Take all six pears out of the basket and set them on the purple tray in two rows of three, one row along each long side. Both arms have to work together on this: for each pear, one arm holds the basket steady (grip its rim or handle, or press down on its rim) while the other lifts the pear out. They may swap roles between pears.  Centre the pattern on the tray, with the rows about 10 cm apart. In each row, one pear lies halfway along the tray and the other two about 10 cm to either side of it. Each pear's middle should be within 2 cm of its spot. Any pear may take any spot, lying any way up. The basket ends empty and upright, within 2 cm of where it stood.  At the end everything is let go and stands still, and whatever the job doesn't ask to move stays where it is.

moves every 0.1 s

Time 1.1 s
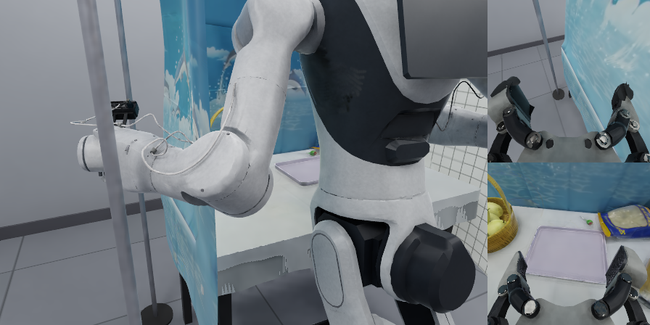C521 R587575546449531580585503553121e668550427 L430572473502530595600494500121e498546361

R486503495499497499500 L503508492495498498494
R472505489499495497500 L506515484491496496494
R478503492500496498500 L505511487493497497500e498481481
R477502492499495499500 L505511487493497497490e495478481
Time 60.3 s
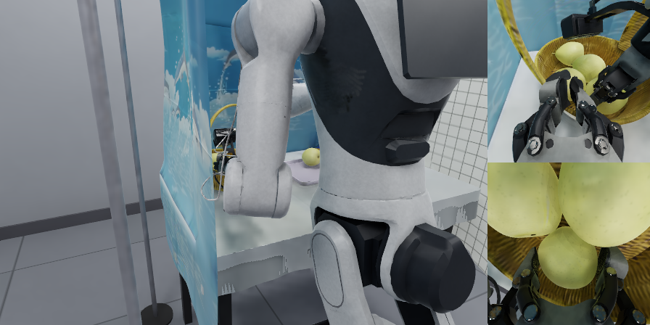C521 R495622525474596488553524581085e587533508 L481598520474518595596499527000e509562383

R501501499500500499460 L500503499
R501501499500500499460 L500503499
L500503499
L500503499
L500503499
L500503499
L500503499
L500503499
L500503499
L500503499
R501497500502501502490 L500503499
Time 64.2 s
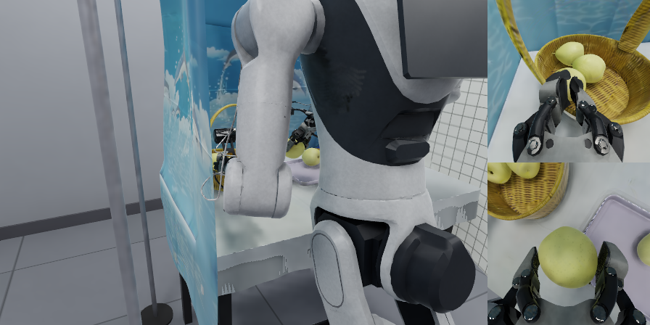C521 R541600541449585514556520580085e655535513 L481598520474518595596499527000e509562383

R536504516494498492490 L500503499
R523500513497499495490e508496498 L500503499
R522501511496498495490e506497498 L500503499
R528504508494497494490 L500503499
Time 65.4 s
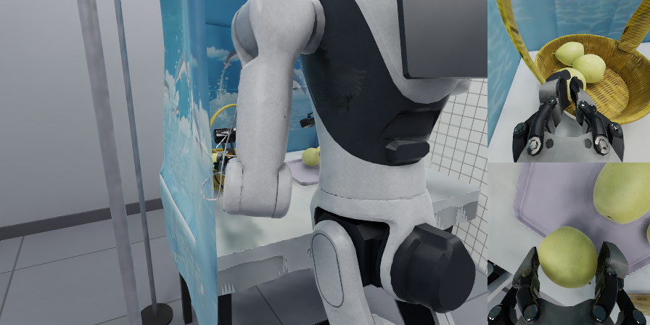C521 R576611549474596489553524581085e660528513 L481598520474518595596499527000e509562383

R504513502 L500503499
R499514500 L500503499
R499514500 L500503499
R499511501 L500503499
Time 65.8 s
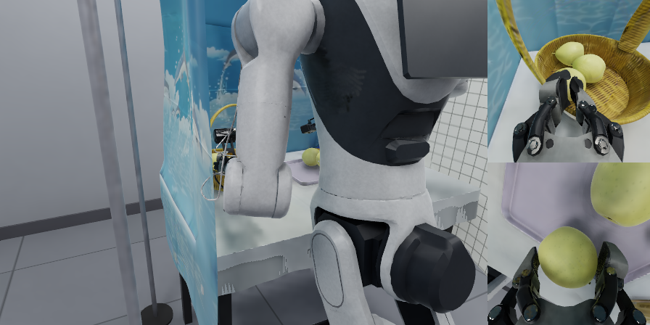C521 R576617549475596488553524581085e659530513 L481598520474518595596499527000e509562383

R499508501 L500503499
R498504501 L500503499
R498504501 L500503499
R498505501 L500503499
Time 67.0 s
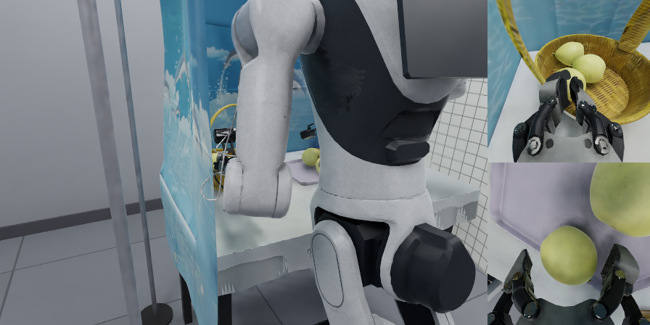C521 R576622549475596488553524581107e658532513 L481598520474518595596499527000e509562383

L500503499
L500503499
L500503499
L500503499
L500503499
L500503499
L500503499
L500503499
L500503499
L500503499
R503484502 L500503499
R506468504 L500503499
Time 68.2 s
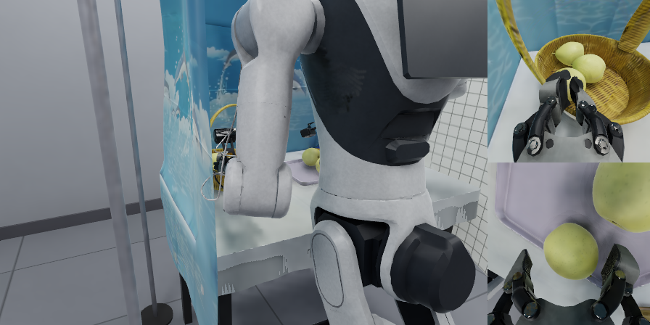C521 R577618549475596487552525582107e659531513 L481598520474518595596499527000e509562383

R505459508502500500500 L500503499
R503459506502499500500 L500503499
R488469500504495501500 L500503499
R475479495507492502500 L500503499
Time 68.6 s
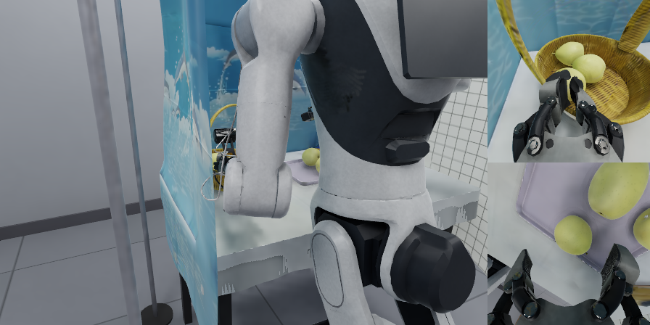C521 R575604550475596490549521585107e661526514 L481598520474518595596499527000e509562383

R478489492505493502500 L500503499
R477493491504493501500 L500503499
R471494491506492501500 L500503499
R464492487506490502500 L500503499
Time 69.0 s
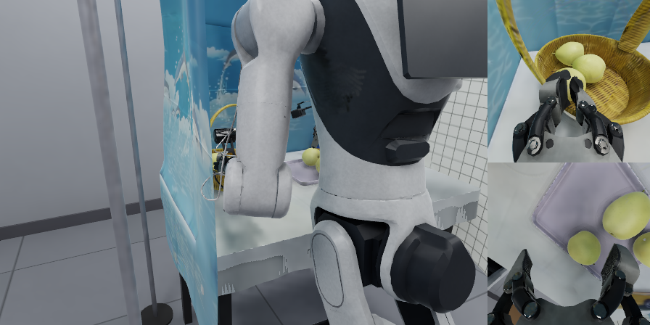C521 R564601546474596495538515591107e656527517 L481598520474518595596499527000e509562383

R477495492504493502500 L500503499
R477495493505493502500 L500503499
R471495491506491501500 L500503499
R464492486506489502500 L500503499
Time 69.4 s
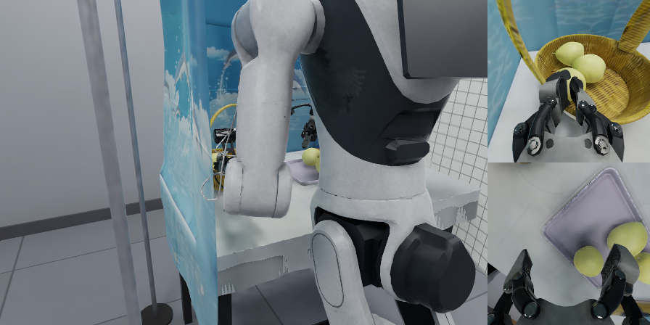C521 R553598542472596499527509596107e650528519 L481598520474518595596499527000e509562383

R477495492504493501500 L500503499
R478495492505494501495 L500503499
R472495491506492501495 L500503499
R465493487506489502500e476496508 L500503499
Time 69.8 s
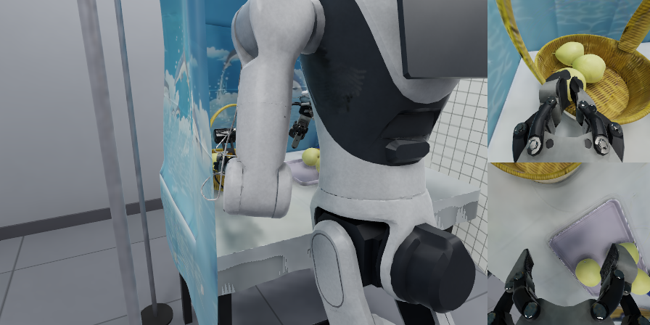C521 R542596538470595502516502599104e643529521 L481598520474518595596499527000e509562383

R477495492504493501500e485494507 L500503499
R478495494505494501500 L500503499
R471495493507492502500 L500503499
R464494488507490503500 L500503499
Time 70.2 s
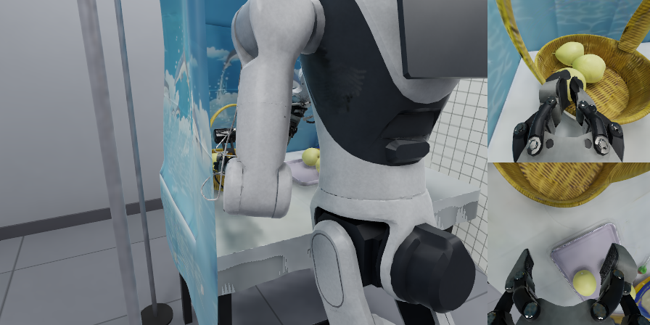C521 R530594535468594507504494600103e635528523 L481598520474518595596499527000e509562383

R477496492504493501500 L500503499
R477502495504494502500 L500503499
R470507498506494503500 L500503499
R465509494506493504500 L500503499
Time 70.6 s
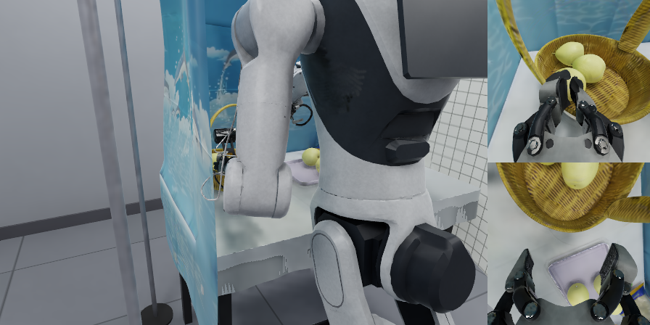C521 R519594533463592511495487599103e626528523 L481598520474518595596499527000e509562383

R478506495504496502500 L500503499
R481513498503497503500 L500503499
R475519502505497505500 L500503499
R472525501505497504500 L500503499
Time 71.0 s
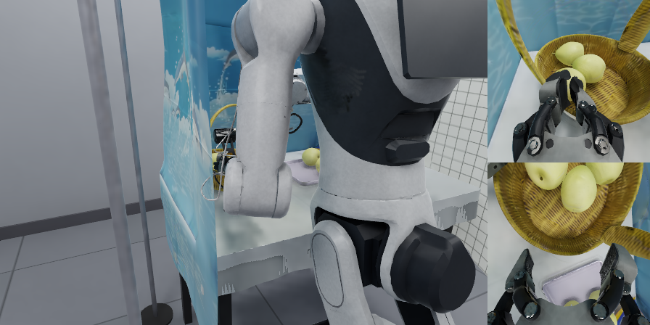C521 R508599533457589515491479597103e619531522 L481598520474518595596499527000e509562383

R483517499502498502500 L500503499
R485516503 L500503499
R483517508500499501500 L500503499
R483517507 L500503499
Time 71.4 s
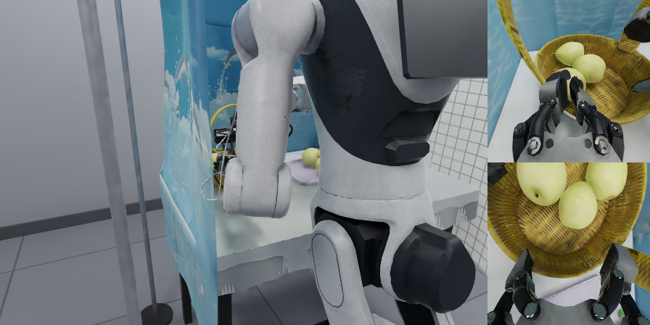C521 R501605535455588515489478597103e612533520 L481598520474518595596499527000e509562383

R488515507 L500503499
R489512505499500501500 L500503499
R492509505498500500500 L500503499
R495507505 L500503499
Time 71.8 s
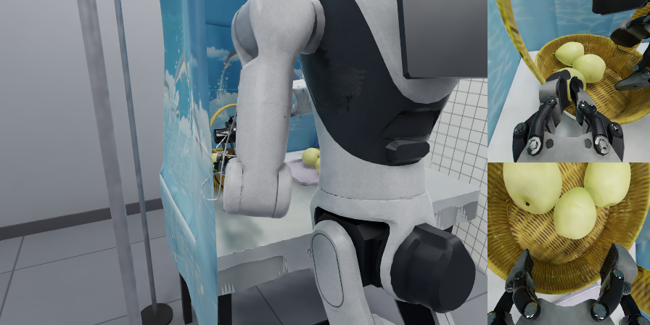C521 R497609537455588514489480597103e607534518 L481598520474518595596499527000e509562383

R495504506498500499500 L500503499
R496504506 L500503499
R495503507498500499500 L500503499
R495503505 L500503499
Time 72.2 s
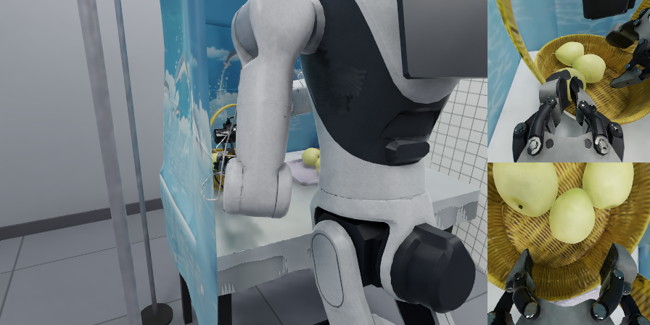C521 R495611539457589511488483598103e603533517 L481598520474518595596499527000e509562383

R495501505499501499500 L500503499
R498501503 L500503499
L500503499
L500503499
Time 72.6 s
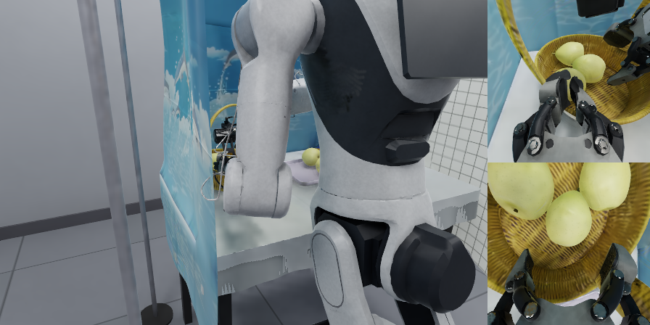C521 R494611540457590510489484598103e601533516 L481598520474518595596499527000e509562383

L500503499
L500503499
L500503499
L500503499
L500503499
R494509501499501501500 L500503499
R488516501499502502500 L500503499
R492514499 L500503499
R493513498 L500503499
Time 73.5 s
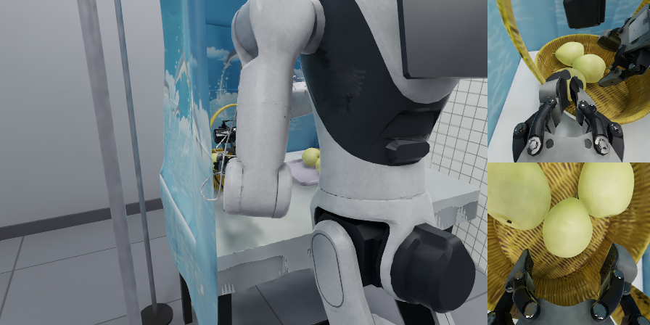C521 R491615541456589510491484598103e597534513 L481598520474518595596499527000e509562383

R492513501500501501500 L500503499
R494511499 L500503499
R497510499 L500503499
R496509499 L500503499
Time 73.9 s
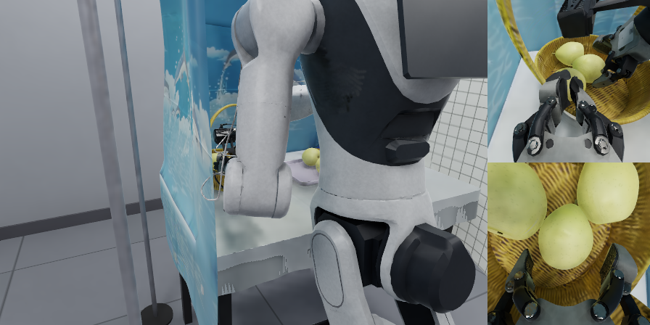C521 R488618542455589511492484598103e593535511 L481598520474518595596499527000e509562383

R496508499 L500503499
R496508499 L500503499
R496508499 L500503499
R496508499 L500503499
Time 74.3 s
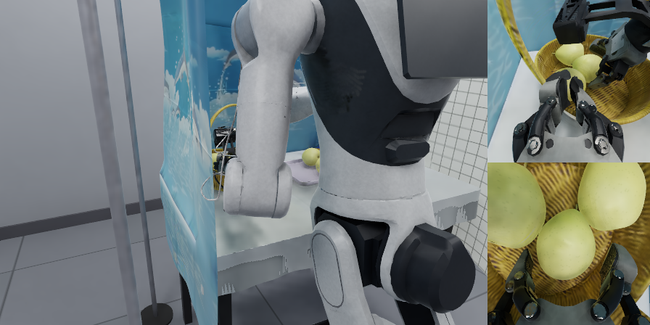C521 R486621542455589511492484598103e589535508 L481598520474518595596499527000e509562383

R498506499 L500503499
R500504498500500500460 L500503499
R501503497500500500460 L500503499
R500502497500500500460 L500503499
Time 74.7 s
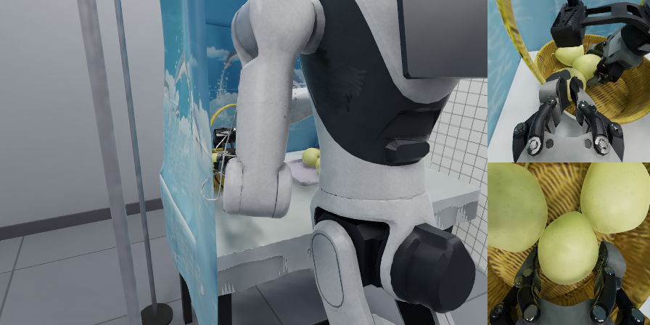C521 R486621541455589511492484598080e588535507 L481598520474518595596499527000e509562383

R501502499500500499460 L500503499
R501502499500500499460 L500503499
R501502499500500500460 L500503499
R501502499 L500503499
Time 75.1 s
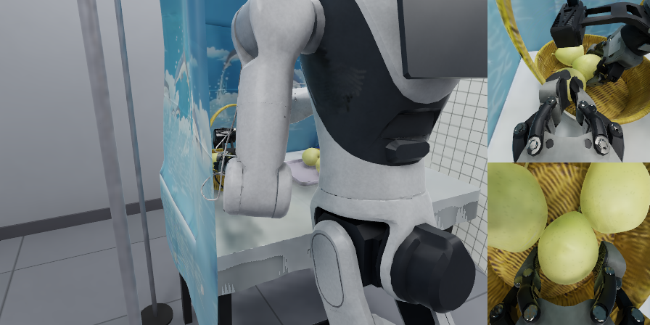C521 R486621541455589511492484598080e588535507 L481598520474518595596499527000e509562383

R501502499 L500503499
R501502499 L500503499
R501502499 L500503499
R501502499 L500503499
R501502499 L500503499
R507494497503502500490 L500503499
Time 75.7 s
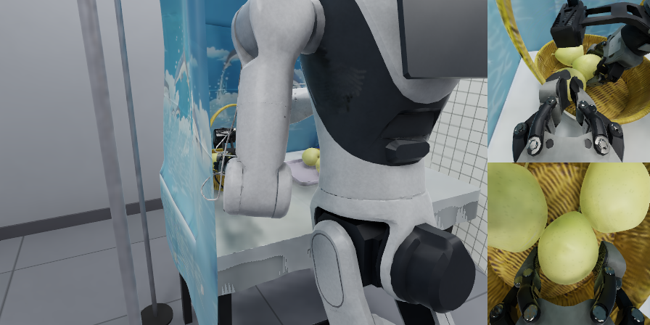C521 R487621541455589512493483598080e590535508 L481598520474518595596499527000e509562383

R513487495505503500490 L500503499
R517478492507503501490 L500503499
R520473491509504502490 L500503499
R521471489510504502490 L500503499
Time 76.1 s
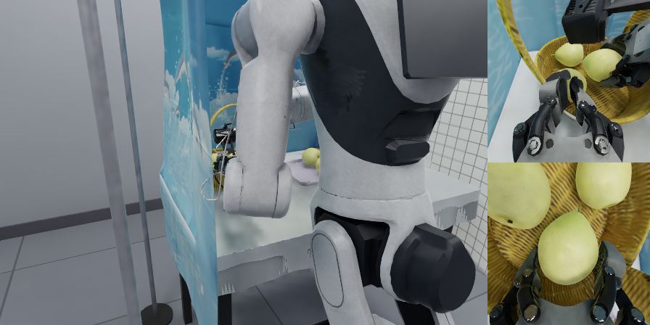C521 R495614539456586525500472596080e603536515 L481598520474518595596499527000e509562383

R520470490510505502490 L500503499
R522469492509506501490 L500503499
R526468494509506500490 L500503499
R533468500508508498490 L500503499
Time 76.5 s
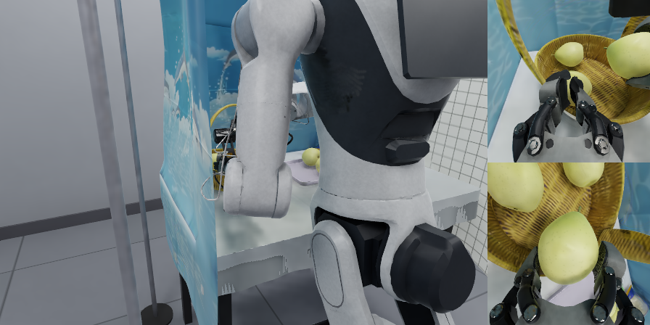C521 R506603537461583540510460591080e612534519 L481598520474518595596499527000e509562383

R538468505506510495490e519492508 L500503499
R535473510504511494490e514490507 L500503499
R530478511502511495490 L500503499
R529480512502510495490 L500503499
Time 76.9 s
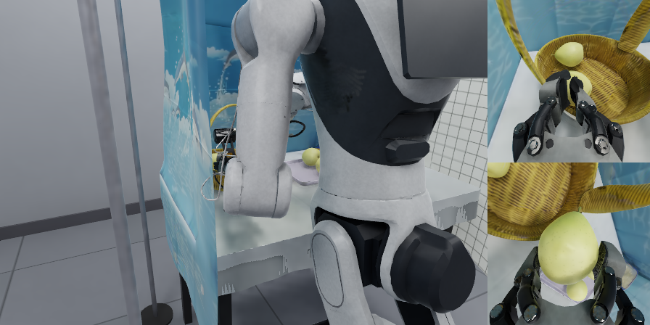C521 R521594541476584549520455587080e618530522 L481598520474518595596499527000e509562383

R518486509501506497490 L500503499
R519489510500506497490 L500503499
R528489512499508496490e510477510 L500503499
R533488516500510496490e512472511 L500503499
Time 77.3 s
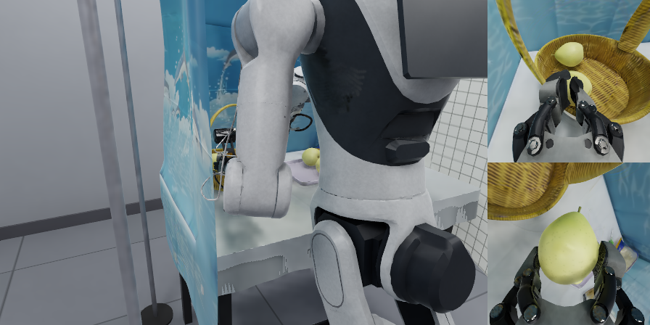C521 R532591545487586549526455585080e621525524 L481598520474518595596499527000e509562383

R520489514502506497490 L500503499
R521495512500506498490 L500503499
R528499512498508498490 L500503499
R535499517497510497490e518481505 L500503499
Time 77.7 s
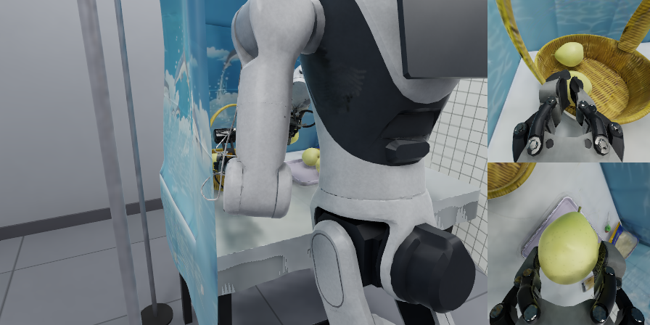C521 R543591549496587548533455583080e626521526 L481598520474518595596499527000e509562383

R521497511498506498490e509478506 L500503499
R520497515499505499490 L500503499
R526503515497507500490 L500503499
R533506517497509499490 L500503499
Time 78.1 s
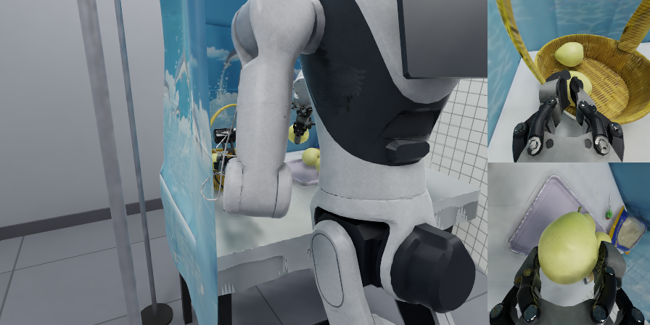C521 R554593555503589545540458582080e632516527 L481598520474518595596499527000e509562383

R521504511498506499490e510486502 L500503499
R521504510497505500490e511483502 L500503499
R527502516498506500490 L500503499
R534505518497508499490 L500503499
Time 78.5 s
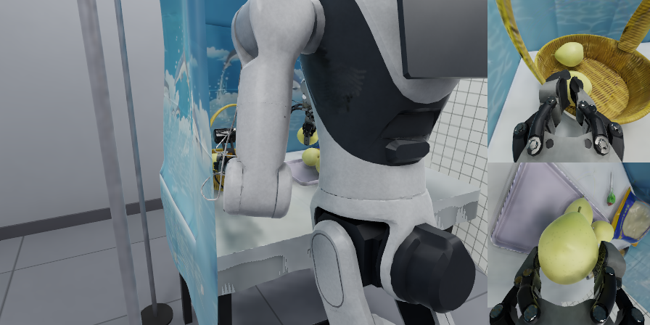C521 R565596559507592540546462580080e638513527 L481598520474518595596499527000e509562383

R521504511498505499490 L500503499
R521505508498504502490 L500503499
R527508507497503504490e527493494 L500503499
R536510509496505504490e533493491 L500503499
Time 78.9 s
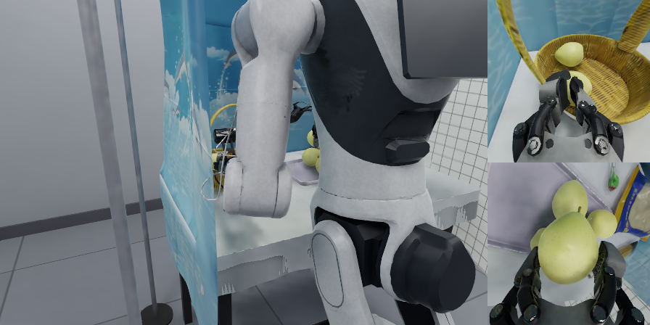C521 R575600562507594535552467579080e647512525 L481598520474518595596499527000e509562383

R523503507498503502490 L500503499
R522504504499501505490 L500503499
R526508500498499509490 L500503499
R538512499497501510490 L500503499
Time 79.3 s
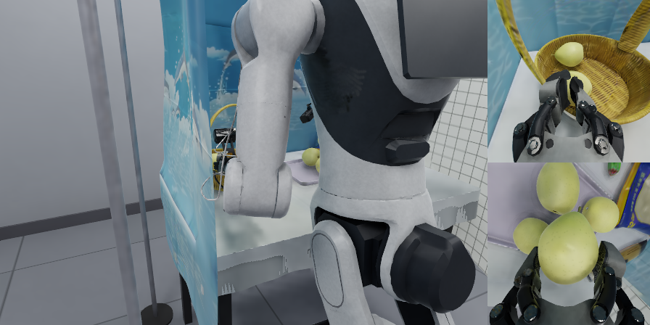C521 R585603563499595532555474579080e660511520 L481598520474518595596499527000e509562383

R524507499498501507490 L500503499
R523507498498500507490 L500503499
R525508497498497511490 L500503499
R534510496498499511490 L500503499
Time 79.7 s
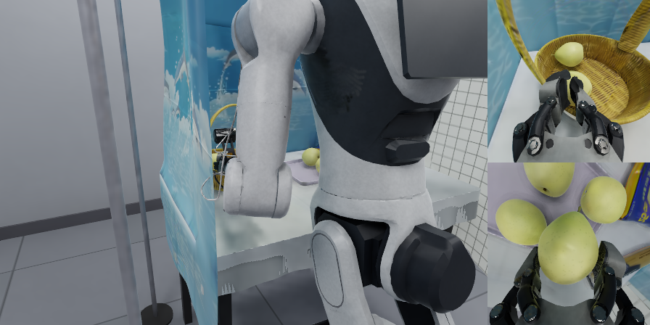C521 R595606562486595528556484581080e672511511 L481598520474518595596499527000e509562383

R528516496499500509490 L500503499
R521520496499499507490 L500503499
R516517497498499504490 L500503499
R509515500 L500503499
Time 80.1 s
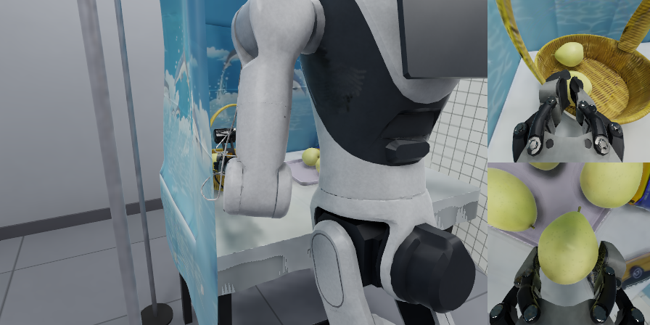C521 R603613560477594526556491582080e679511505 L481598520474518595596499527000e509562383

R501515501 L500503499
R499514500 L500503499
R499511501 L500503499
R499508502 L500503499
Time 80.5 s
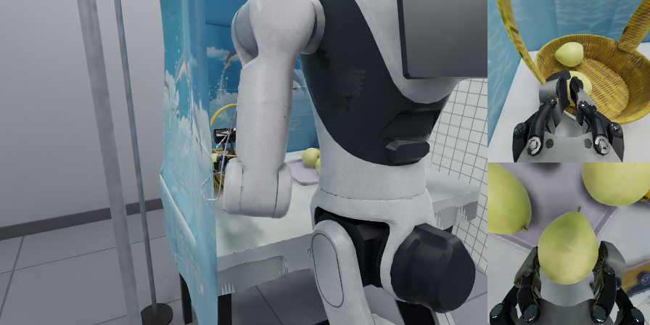C521 R603618560477594526556491582080e677512506 L481598520474518595596499527000e509562383

R499504501 L500503499
R499503501 L500503499
R499505502 L500503499
R499506501 L500503499
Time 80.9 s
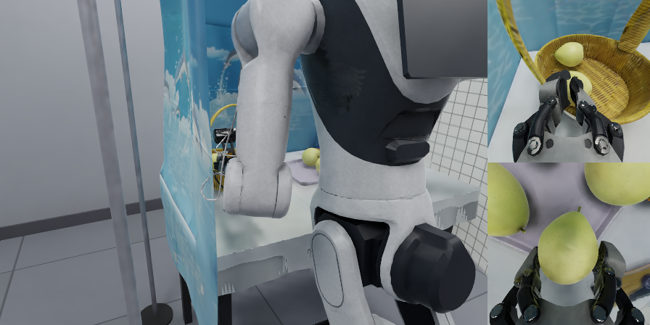C521 R603621560477594526556491582080e677513507 L481598520474518595596499527000e509562383

R499506501 L500503499
R499504501 L500503499
R499501502501500501524 L500503499
R498499502501501501524 L500503499
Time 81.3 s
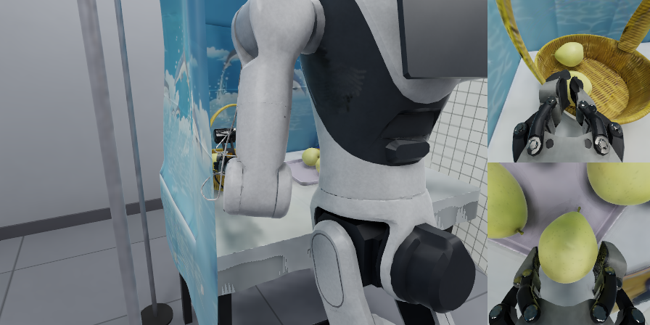C521 R603622560477594526556491582090e676514507 L481598520474518595596499527000e509562383

R499499502501501500520 L500503499
R499499500500500500505 L500503499
L500503499
L500503499
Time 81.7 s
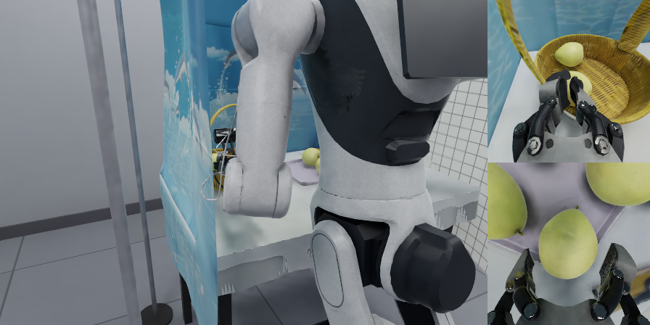C521 R603622560477594526556491582102e676514507 L481598520474518595596499527000e509562383

L500503499
L500503499
L500503499
L500503499
L500503499
L500503499
L500503499
L500503499
L500503499
R502485497 L500503499
R504470494 L500503499
R501461494 L500503499
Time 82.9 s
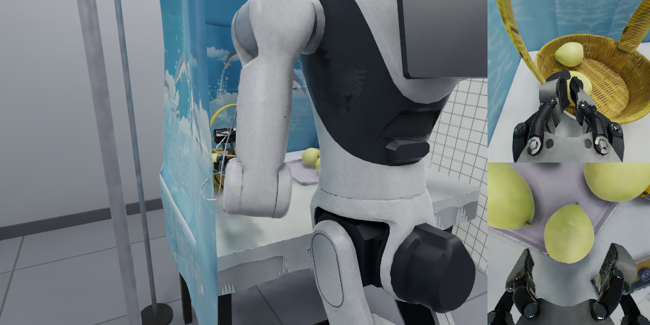C521 R604615558477594526557491582102e679511504 L481598520474518595596499527000e509562383

R498460492501499501500 L500503499
R484471490501496502500 L500503499
R472483490501493503500 L500503499
R478493493500494502500 L500503499
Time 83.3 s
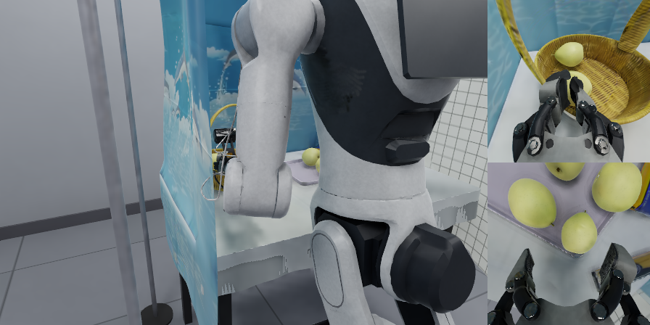C521 R597604554473593525552492585102e681509503 L481598520474518595596499527000e509562383

R477496493500494503500 L500503499
R470498492500493503500 L500503499
R462498489500491504500 L500503499
R476499493500495502500e492509506 L500503499
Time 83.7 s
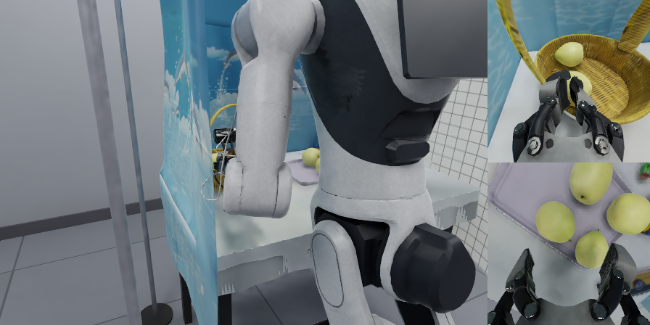C521 R586603551467592523544494589102e677511507 L481598520474518595596499527000e509562383

R477499493500495502500e492510506 L500503499
R470501490500493503500 L500503499
R463500488500491504500 L500503499
R478500493500494502500 L500503499
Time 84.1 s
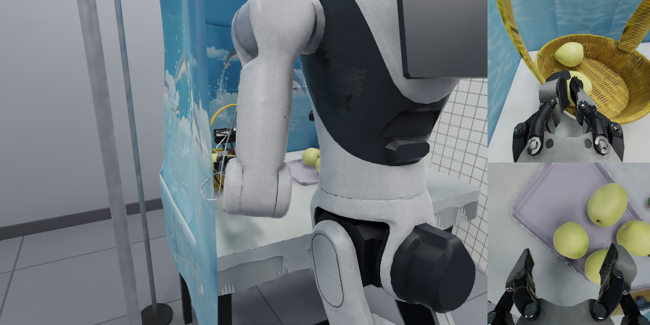C521 R574602547462590520536495593102e673514510 L481598520474518595596499527000e509562383

R478500493500494502500 L500503499
R471500492500493503500 L500503499
R463499489500491504500 L500503499
R477500493500495502500 L500503499
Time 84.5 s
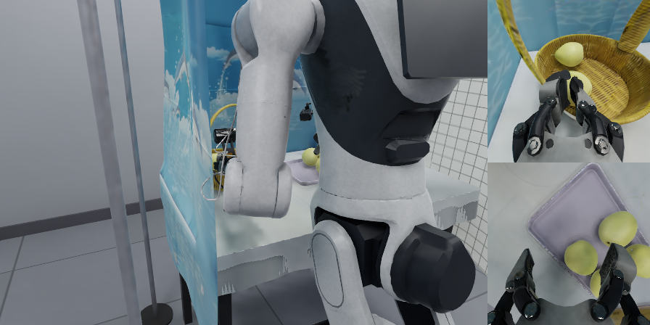C521 R563602544457589516528496596102e667516514 L481598520474518595596499527000e509562383

R477500493500495502496 L500503499
R471500492500493503500 L500503499
R464499489500491504500e480515508 L500503499
R478500493500495502500e488512503 L500503499
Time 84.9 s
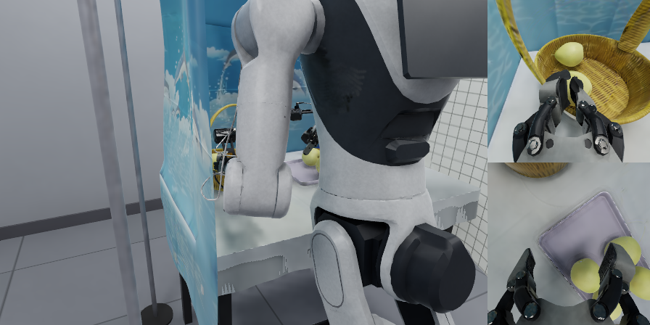C521 R552600540452587512519496598099e661519517 L481598520474518595596499527000e509562383

R478501492499495502500 L500503499
R471501491499493503500 L500503499
R463499489500492504500 L500503499
R477500493500495502500 L500503499
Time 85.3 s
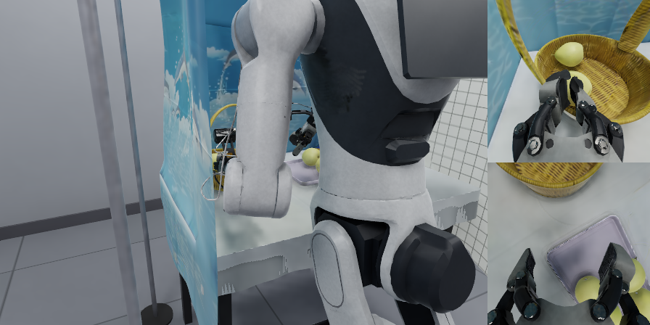C521 R541600537448585508510497599099e653522520 L481598520474518595596499527000e509562383

R477500493500494502500 L500503499
R470500492500493503500 L500503499
R463498490500492504500 L500503499
R477498494500495502500e485510501 L500503499
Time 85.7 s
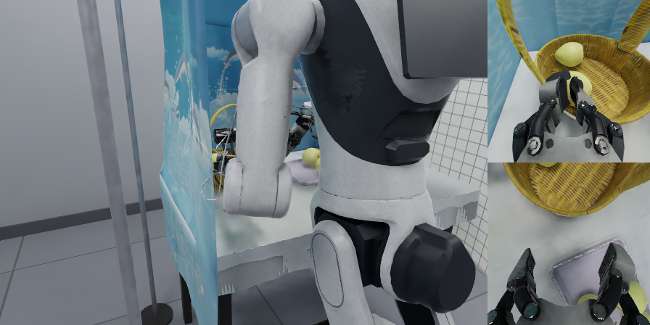C521 R529599533445583503501498600099e645525522 L481598520474518595596499527000e509562383

R477499495500495502500e484511500 L500503499
R471501491499493503500 L500503499
R464500488499492504500 L500503499
R478501494500496502500 L500503499
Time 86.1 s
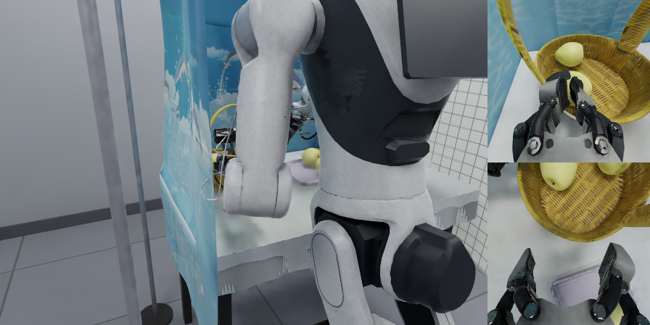C521 R518599530441581497492498600099e637528523 L481598520474518595596499527000e509562383

R477504495499497501500 L500503499
R470507494497496502500 L500503499
R463507491495495503500 L500503499
R479506495497498501500 L500503499
